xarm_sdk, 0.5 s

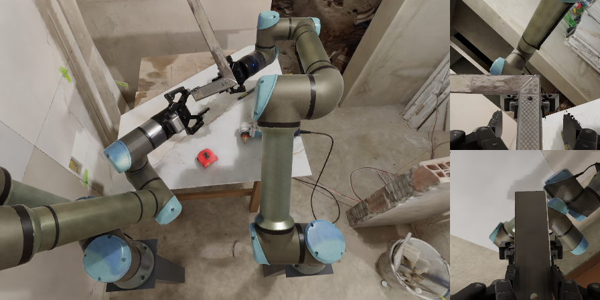R 502 -45 343, -70 69 18, -57 -39 -73, 40. L 421 17 369, 69 -71 -13, -54 -39 -74, 67. Camera -100 -31 961, 49 -2 -87, -7 -100 -2
right.set_servo_cartesian([502.3, -45.1, 342.8, -76.1, 41.6, 54.8])
right.set_gripper_position(386)
left.set_servo_cartesian([421.0, 17.4, 368.5, -99.8, -40.9, -129.2])
left.set_gripper_position(648)

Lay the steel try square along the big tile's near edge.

right.set_servo_cartesian([502.7, -45.3, 342.2, -75.8, 41.8, 55.0])
right.set_gripper_position(4)
left.set_servo_cartesian([464.9, 0.1, 345.7, -99.9, -41.0, -129.2])
left.set_gripper_position(642)
